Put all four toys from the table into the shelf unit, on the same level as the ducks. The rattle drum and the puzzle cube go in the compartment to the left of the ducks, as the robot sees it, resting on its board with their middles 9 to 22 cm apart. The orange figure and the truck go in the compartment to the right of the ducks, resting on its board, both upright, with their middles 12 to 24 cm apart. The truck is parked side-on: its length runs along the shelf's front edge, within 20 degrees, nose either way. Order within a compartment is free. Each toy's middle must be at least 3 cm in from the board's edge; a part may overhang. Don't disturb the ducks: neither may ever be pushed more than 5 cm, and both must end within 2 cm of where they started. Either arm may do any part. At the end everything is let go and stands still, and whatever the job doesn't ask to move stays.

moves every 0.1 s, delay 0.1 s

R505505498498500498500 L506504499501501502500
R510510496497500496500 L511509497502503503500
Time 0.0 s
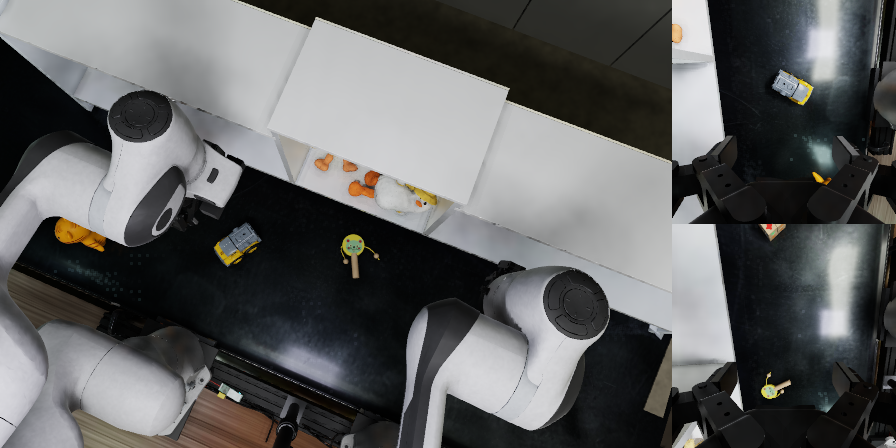C580 R560719256498600501457500410085e512636147 L445725303497600495459495409085e398635199

R524525490493499491500 L528521494506507508500
R537539485489499486500 L541532491509510512500
R551555479484499481500 L556547486512514517500
R559565476481499478500 L565556483513516520500
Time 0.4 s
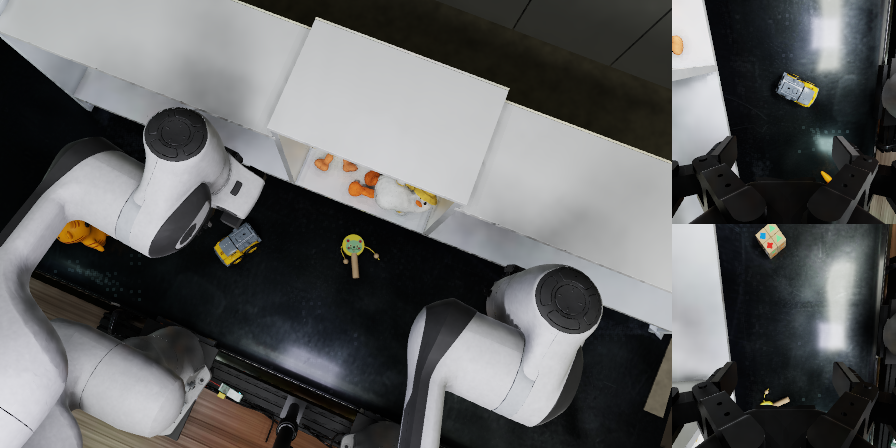C580 R569726252509599494458498409085e512634152 L455730301489599503451497413085e402634202

R563571474479499476500 L570561481514518520500
R564573474479499476500 L571563481514519520500
R564573475479499476500 L571564479511523516492
R563573477479499477500 L571563476508526512492
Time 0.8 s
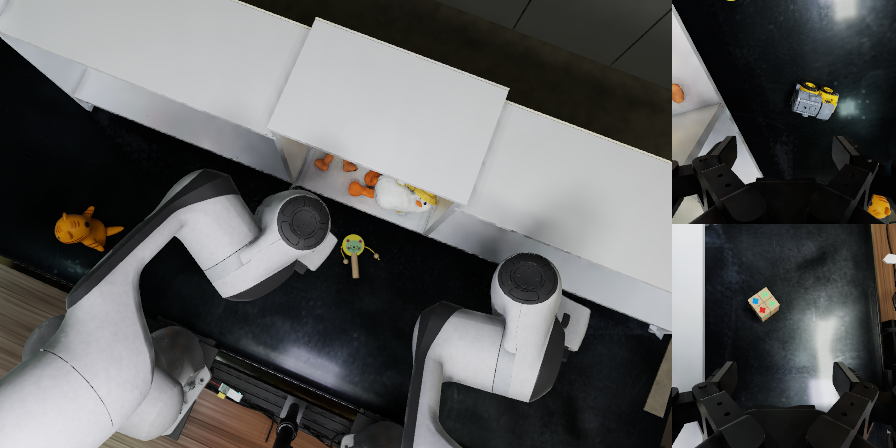C580 R588744243534590473457490410085e516630169 L474746294471593524434499425082e412630212

R560572479480498478500 L571563471504531507483
R558573482482497479500 L570563466501534504489
R548568489488492483500 L568564462499536502481
R539563495493487487500 L567565459498537501489
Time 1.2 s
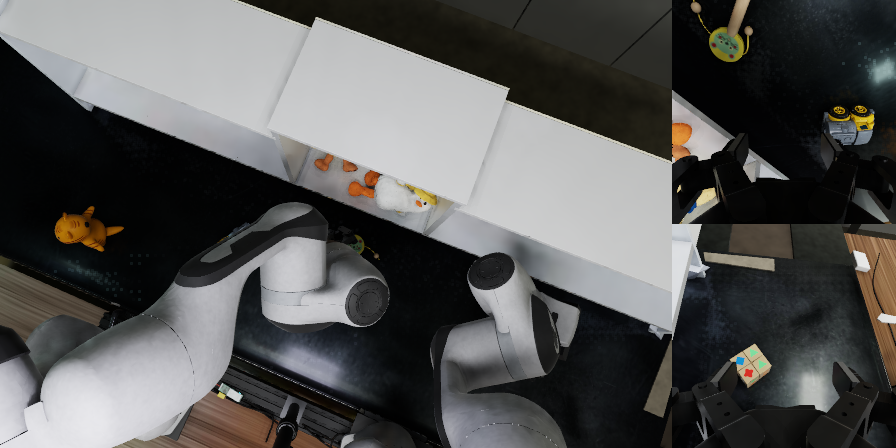C580 R605762233556572459458482411085e530628189 L494763285476589540412498452063e426630228

R522553502500478493500 L563562460497534501483
R509544506506472497500 L559558461496531501491
R498536506510467501500 L547547470496523500490
R490530502512465504500 L537537478496516500500
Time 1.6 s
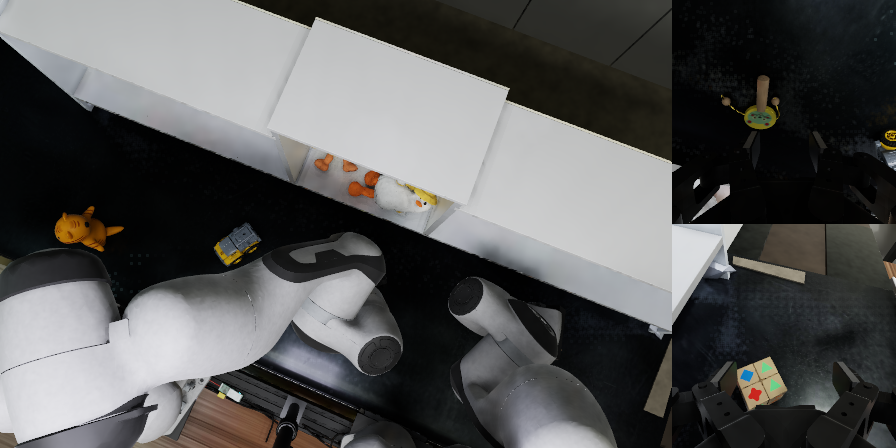C580 R612776235570568478482486403085e543631198 L510778273490588546401496485045e438633244

R486526498511466505500 L523523489497508500500
R485523497510469505500 L513513497499504500500
R487518497508477504500 L506507501
R489515498506484504500 L503503503
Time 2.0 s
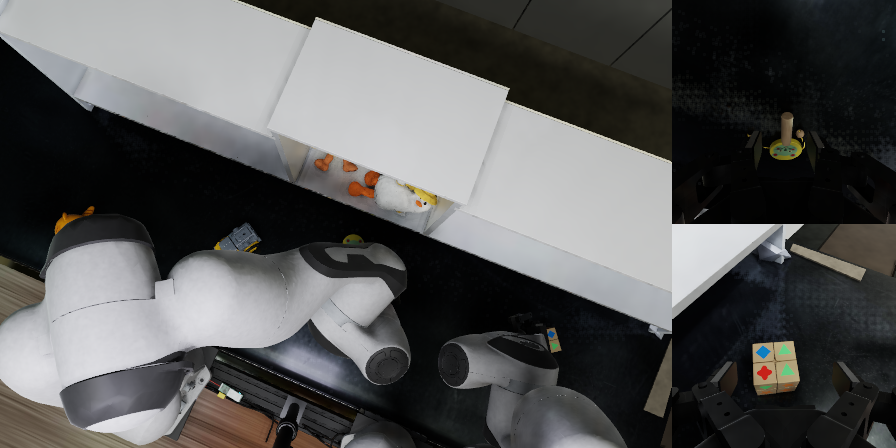C580 R609782236571570510517497401085e545632197 L515783270493590543400496492042e444637251

R492511499503491503500 L501502502
R495508499502496503500 L501502502
R496506498501498503500 L501502501
R497505498 L500502500
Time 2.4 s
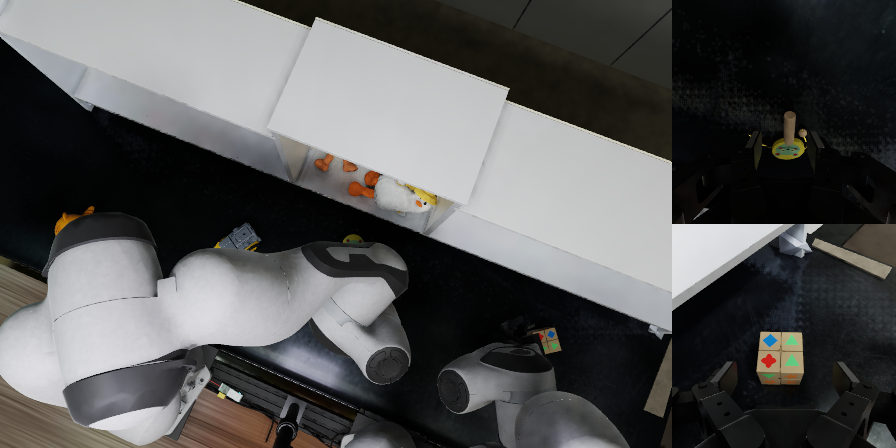C580 R607783236569570517524499403085e547632197 L515783270494590544400496493042e444638252

R498505497
R499505497
R499504497
R500504497
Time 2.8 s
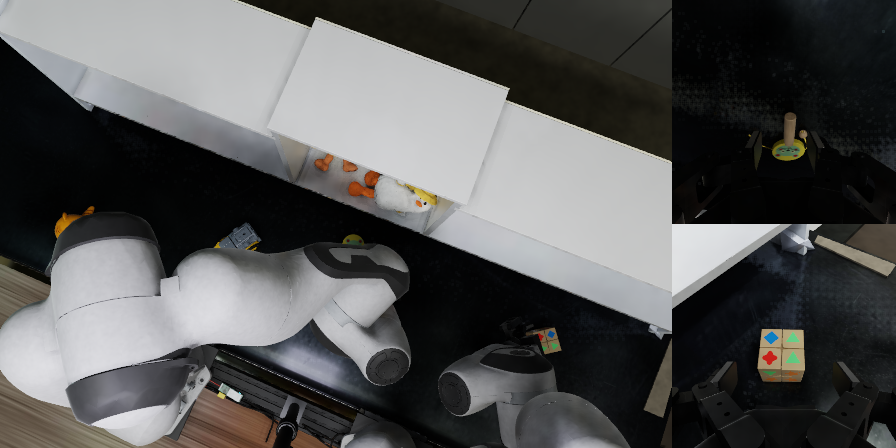C580 R607784236568571518525500403085e547632197 L515784270493589544400496493042e445638252

R500502499
hold
hold
hold
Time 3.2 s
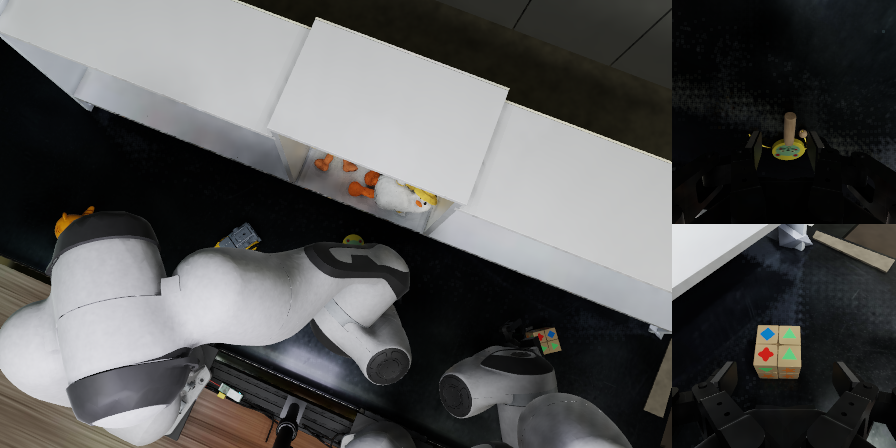C580 R607784235567572517525500403085e547632197 L515784270493589544400496493042e445638252

hold
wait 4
R502504502 L497502504
R505507503 L495505508
R513515507500501499500 L492515514500499500500
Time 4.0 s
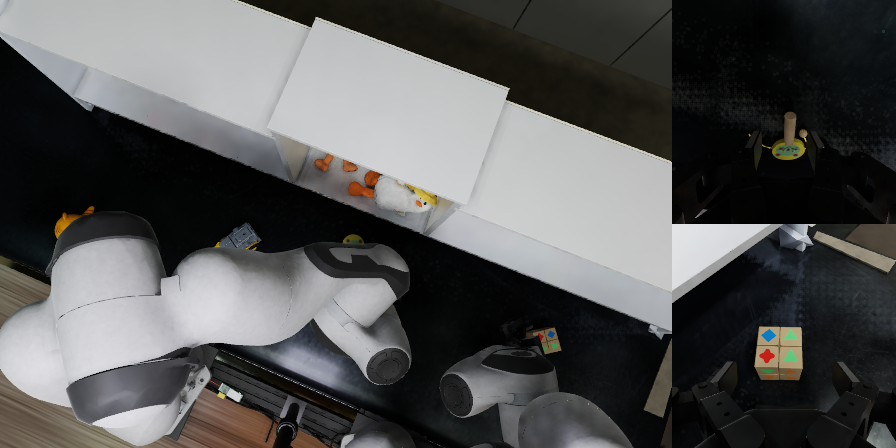C580 R607784236567572518525500403085e548632198 L515784271493589545400496493042e445638253

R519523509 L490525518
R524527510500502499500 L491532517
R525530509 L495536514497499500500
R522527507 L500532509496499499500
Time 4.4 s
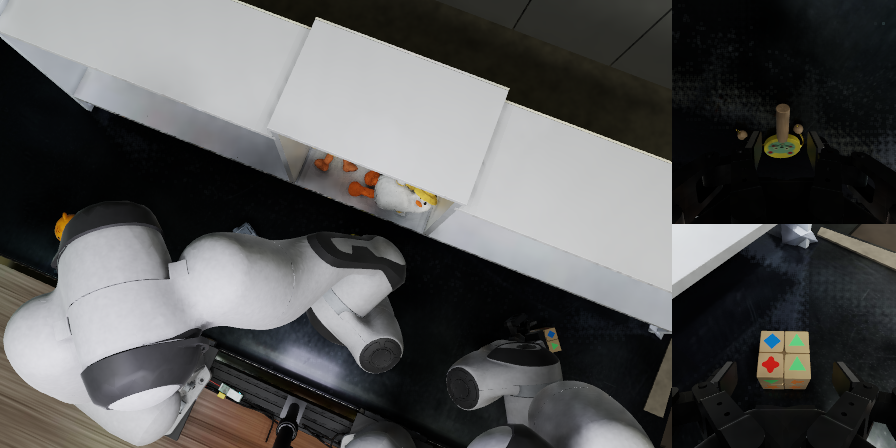C580 R612790238567572517524501403085e555636202 L511790278492588547400495492042e447641257

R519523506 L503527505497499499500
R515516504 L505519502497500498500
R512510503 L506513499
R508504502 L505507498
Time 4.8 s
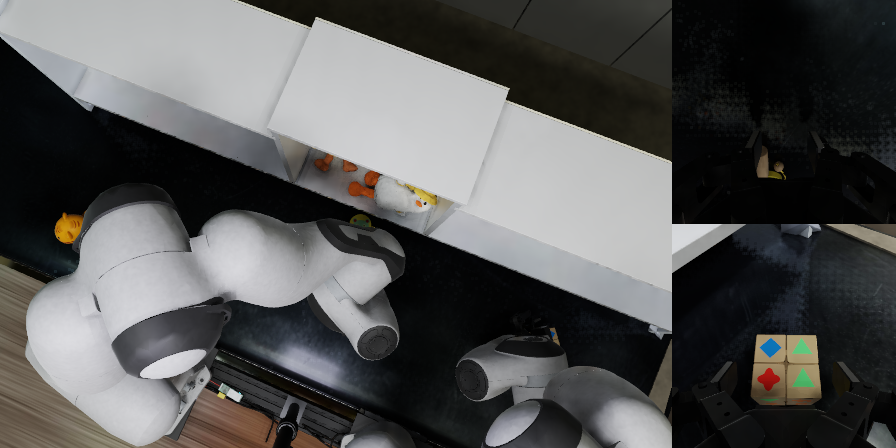C580 R615795239566573516524500403085e561640206 L511796280491589546401495491042e450645262

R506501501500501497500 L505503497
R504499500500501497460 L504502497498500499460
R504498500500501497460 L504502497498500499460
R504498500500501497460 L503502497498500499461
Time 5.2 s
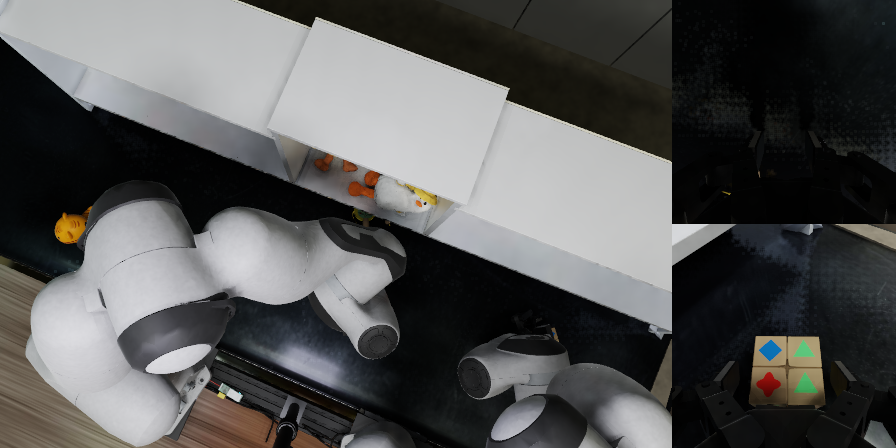C580 R617796240566573516523500403072e563641207 L512797280492589546400495492028e451646263

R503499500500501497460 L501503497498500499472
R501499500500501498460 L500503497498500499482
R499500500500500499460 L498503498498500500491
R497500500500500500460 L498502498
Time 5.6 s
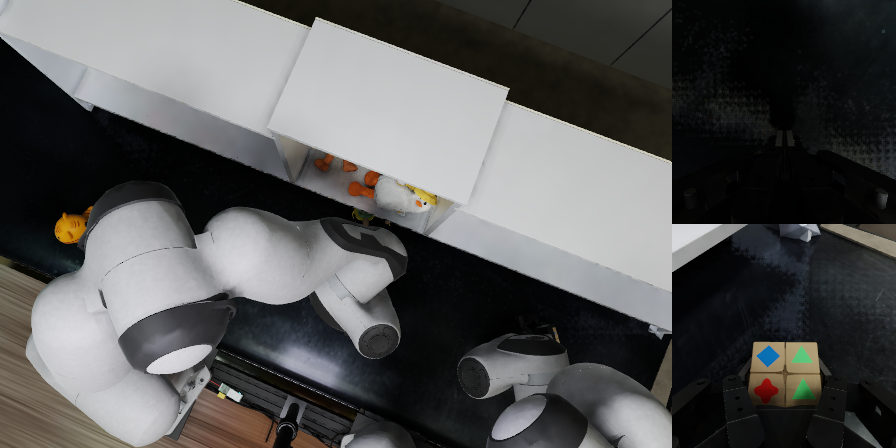C580 R618796240568572516523500403048e563641207 L513797280493589545400496492001e451646263

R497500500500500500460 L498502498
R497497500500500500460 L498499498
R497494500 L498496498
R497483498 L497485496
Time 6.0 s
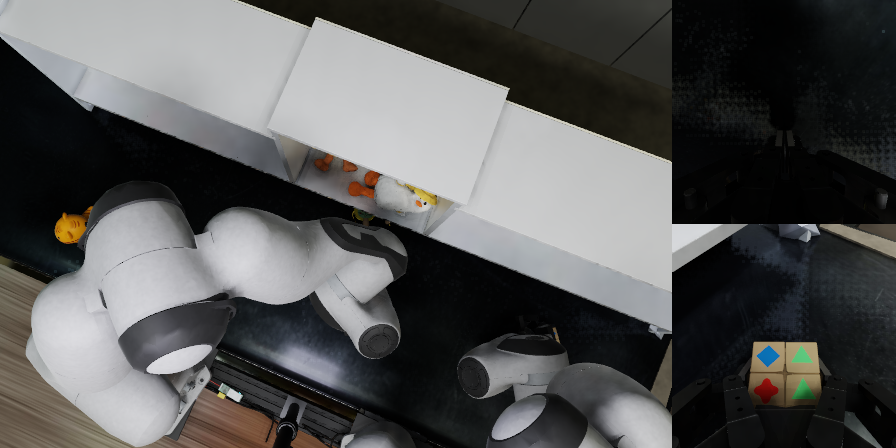C580 R618796240568572516523500403048e562641207 L513797280493589545400496492002e451646263

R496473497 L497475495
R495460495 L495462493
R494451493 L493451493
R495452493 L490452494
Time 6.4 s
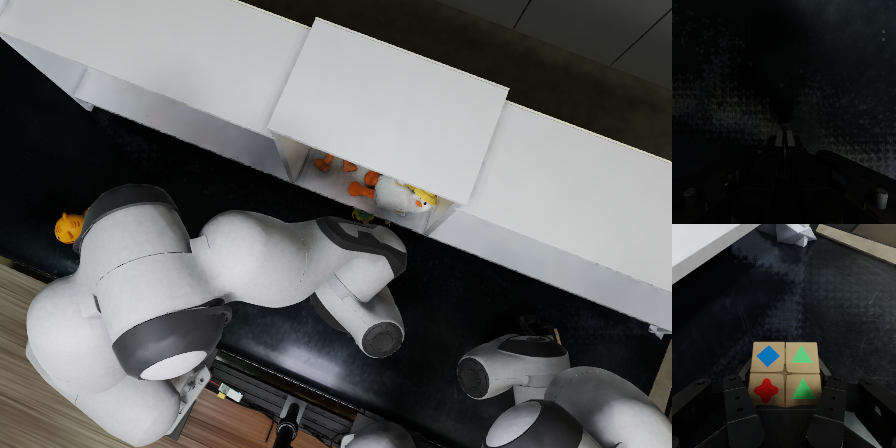C580 R617791239568571516522500402048e559638204 L514793277492591542401496490002e449643260

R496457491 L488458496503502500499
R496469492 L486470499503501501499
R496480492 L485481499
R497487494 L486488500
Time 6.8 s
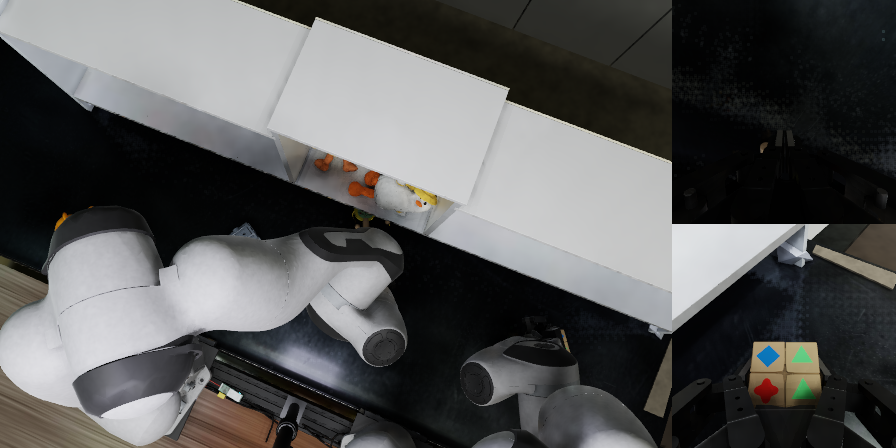C580 R617783239569570516522501402048e552634199 L514784277494590544400498490002e445638254

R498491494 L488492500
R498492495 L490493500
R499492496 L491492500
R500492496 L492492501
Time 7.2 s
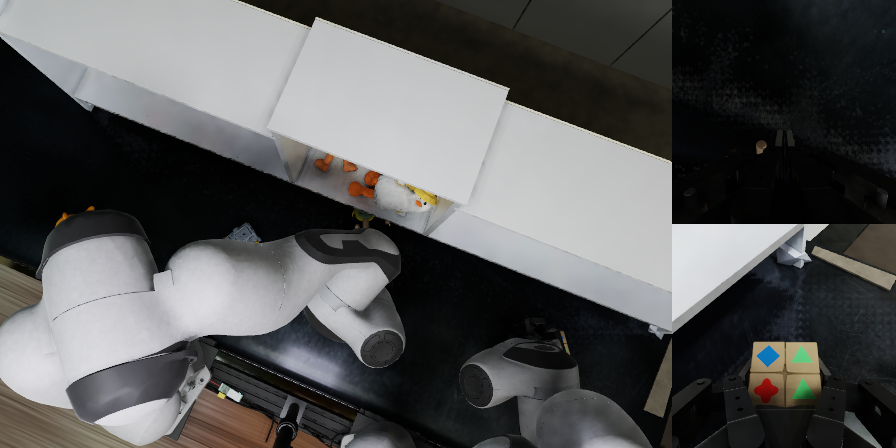C580 R616782238569571516522500403048e550633198 L513784276493590544401497490002e443637252

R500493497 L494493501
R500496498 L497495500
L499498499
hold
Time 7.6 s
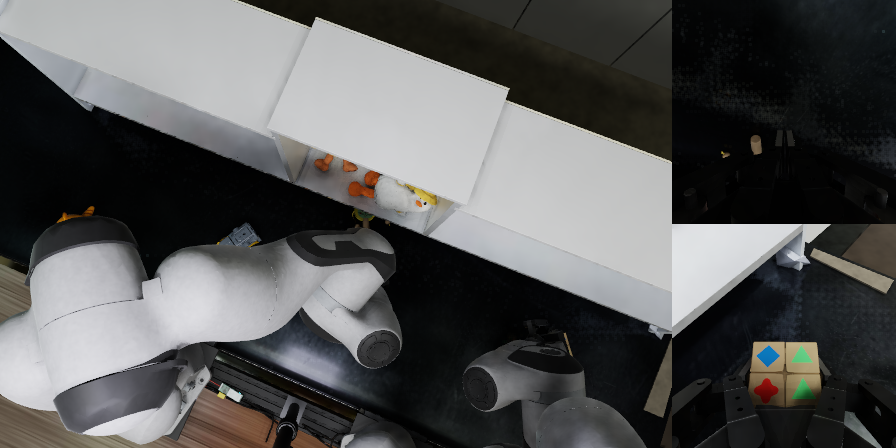C580 R616780237568571516523500403048e549632196 L511782277492589545400496491002e442636250

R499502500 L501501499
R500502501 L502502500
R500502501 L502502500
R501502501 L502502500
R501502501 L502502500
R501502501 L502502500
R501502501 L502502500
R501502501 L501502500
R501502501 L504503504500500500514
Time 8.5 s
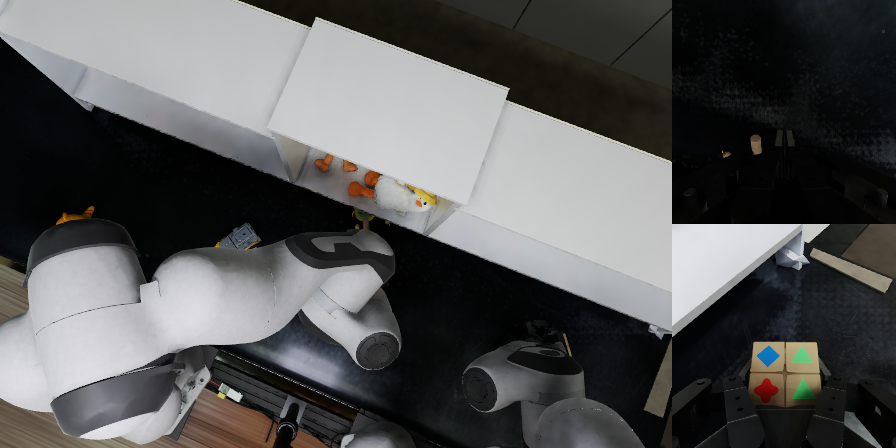C580 R616780237568572516523500403048e548632196 L511781276493589545400496491002e441636250

R501502501 L506504508500500499509
R501502501 L512506519502501499527
R501502501 L518508529503501498518
R501501501 L522511536505501498528
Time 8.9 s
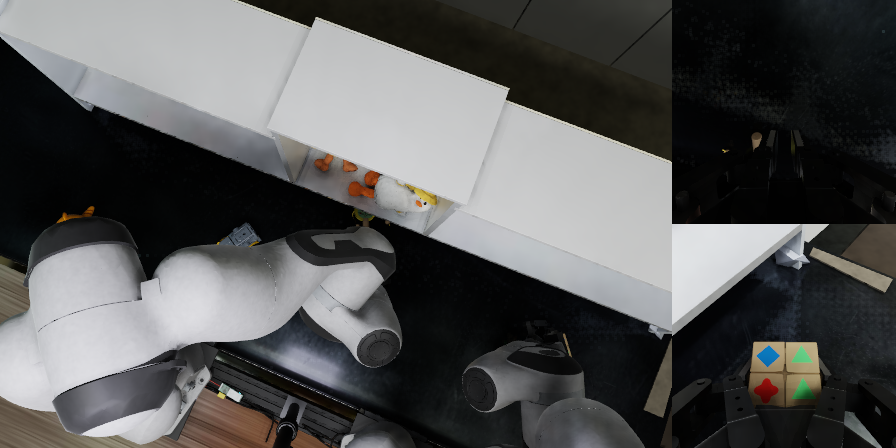C580 R616780237568572516523500403048e548632196 L512781279493589545400497491019e442636251

R501500502 L525513539505501498519
R501500502 L522513532505500498510
L518512525505500499500
L513509515504499499500
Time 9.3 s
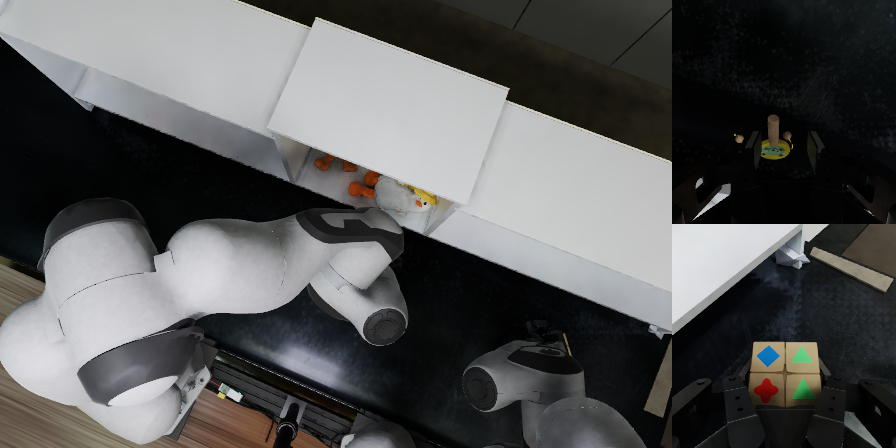C580 R616781237568572516523500403048e549632196 L517784289496588547400499493043e444640257

L509506509504499500500
L507503505504499500500
L505501505505500500500
L504501505505500500500
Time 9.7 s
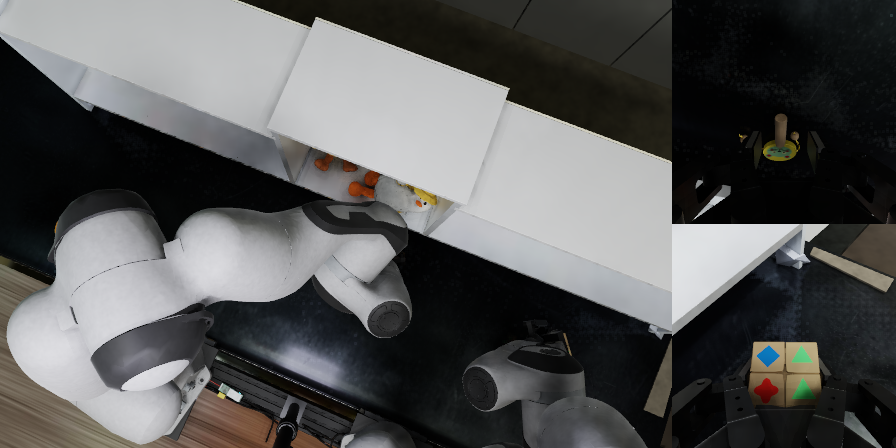C580 R616781237568572516523500403048e549632196 L519785290496588547400499493043e446641260

L503501505505500500500
L503501503504499500500
L503502502
L502501501
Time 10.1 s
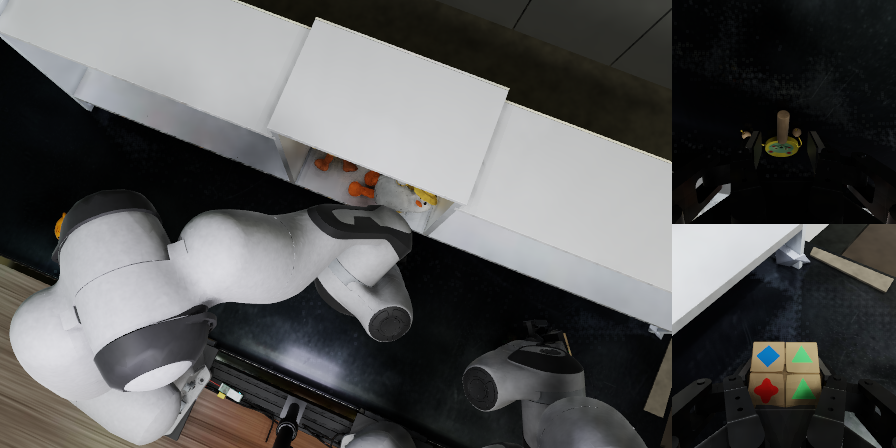C580 R616781237568572516523500403048e549632196 L519785291496586551400500492043e447642260

hold
hold
hold
hold
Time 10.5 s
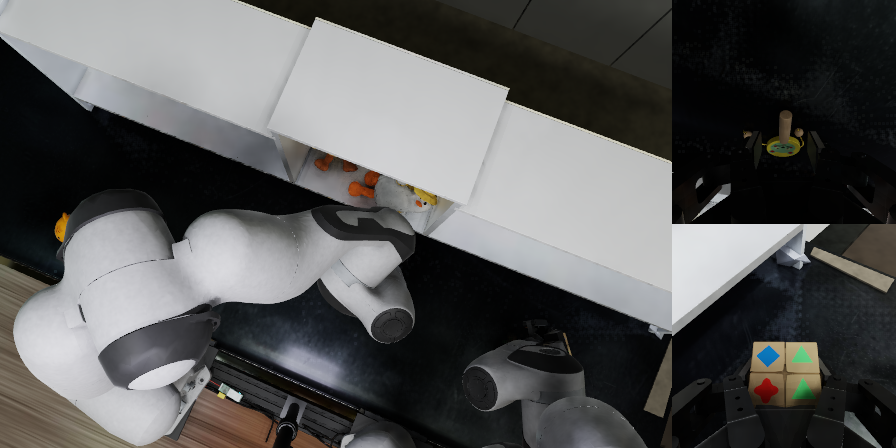C580 R616781237568572516523500403048e549632196 L520785291496586551400500492043e448642260

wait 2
L499503502
L499507504499502500500
L498516510
L498525514499503500500
L499530515498503500500
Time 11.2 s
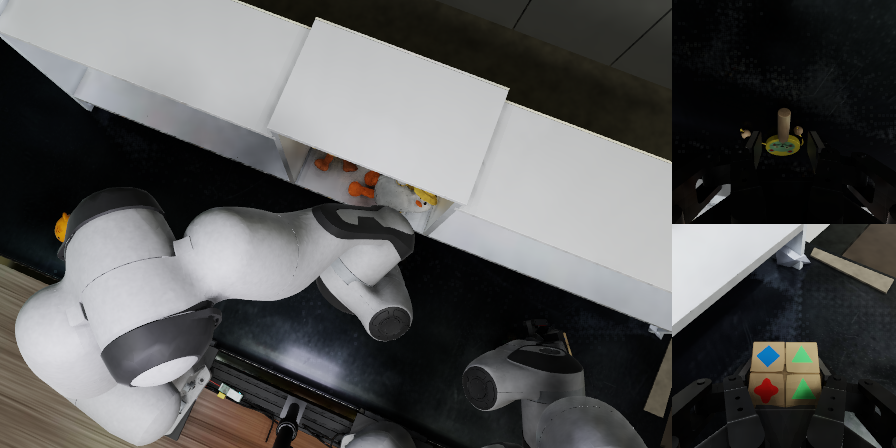C580 R616781237568572516523500403048e549632196 L519787293496585552400499494043e448643261

L501531514497502499500
L503528510497502499500
L505522507497501498500
L506516503497501498500
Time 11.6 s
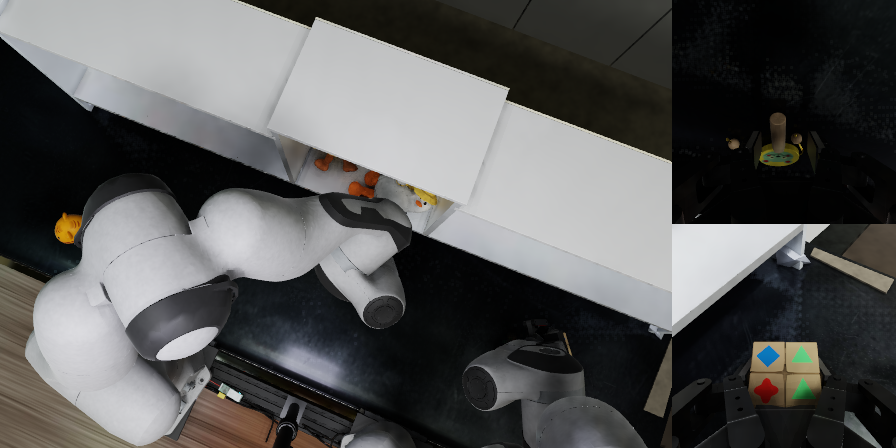C580 R616781237568572516523500403048e549632196 L517795299496585553400498496043e451648267

L506510501497501498500
L506506499498501498500
L505503498498500498500
L504502497498500498460
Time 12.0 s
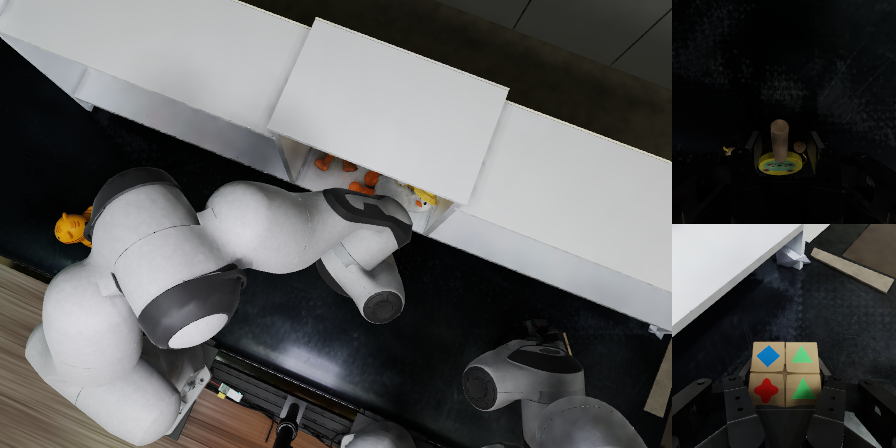C580 R616781237568572516523500403048e549632196 L518797300496585552400498496043e452650269

L504503497498500498460
L503503497498500498461
L500504497498500499471
L498504498498500500481
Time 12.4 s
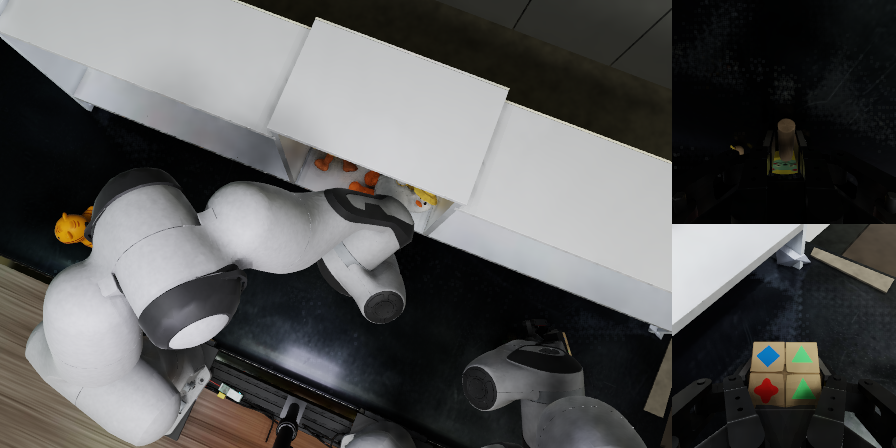C580 R616781237568572516523500403048e549632196 L520797300498585552400500496014e452650269

L497504498498500500486
L497504498498500500486
L497504498498500500486
L497501497
L497497497
L494489490
L492480483
L487472472
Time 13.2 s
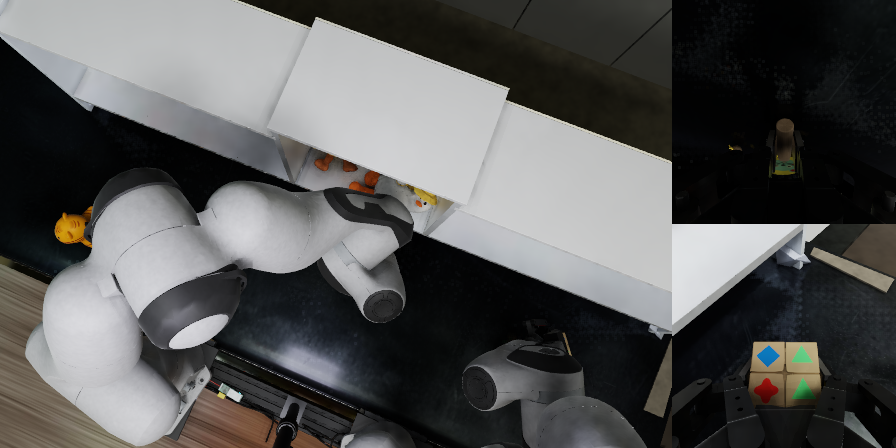C580 R616781237568572516523500403048e549632196 L520797299498586551400501496014e452649268

L482464462
L478458459
L476455458502502502490
L477460467503502502490
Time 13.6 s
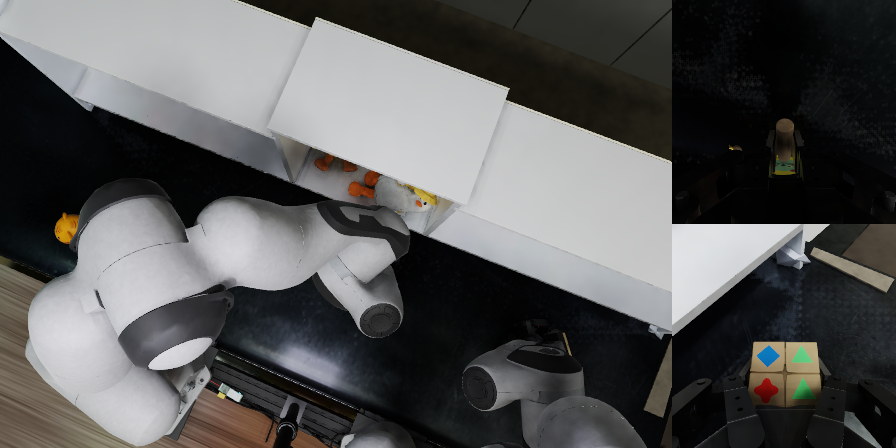C580 R616781237568572516523500403048e549632196 L517791288499587548400501495014e449644262

L479466476503501502490
L482475487503501502490
L485482494
L488487497
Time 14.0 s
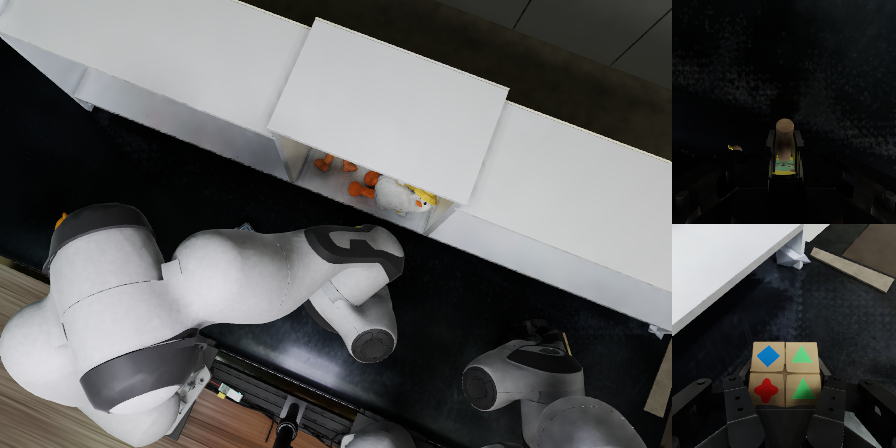C580 R616781237568572516523500403048e549632196 L514785282499586550400501495014e445639255

L490489498
L492490498
L492490498
L493490498
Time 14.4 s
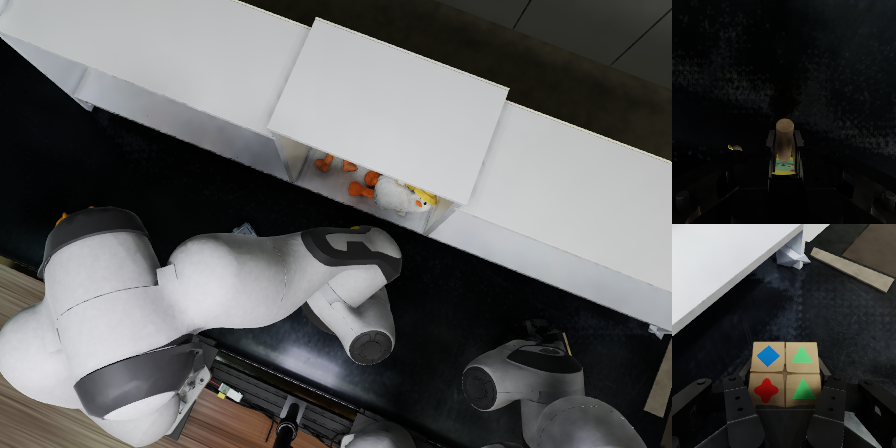C580 R616781237568572516523500403048e549632196 L513784282498586550400500495014e444638253

L495492499
L496495500
L498498501
hold
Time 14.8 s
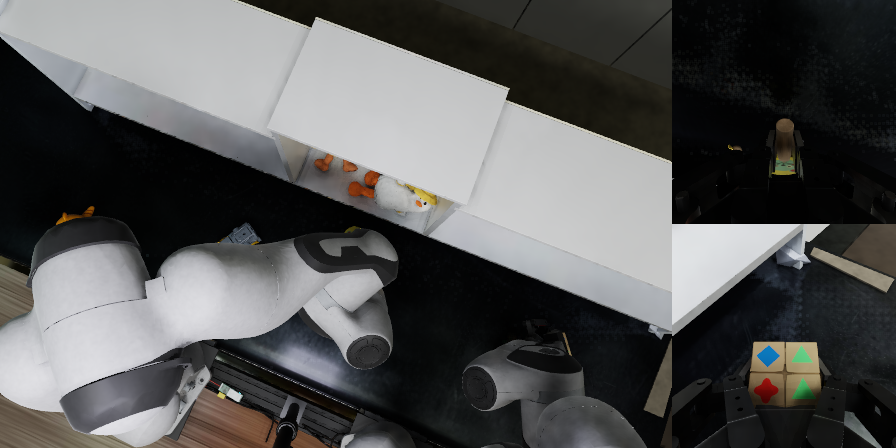C580 R616781237568572516523500403048e549632196 L512782282498586552400500496014e442636250

L501502501
L501503500
L502503499
L502503499
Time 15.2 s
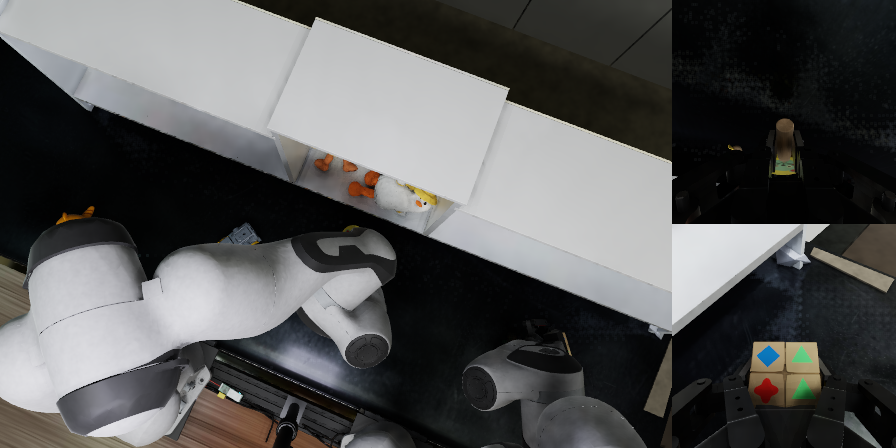C580 R616781237568572516523500403048e549632196 L511781282498586552400500496014e442636250

L502503499
L502503499
L502503499
L502503500
L502502500
L502501500
L503501501
L503500501
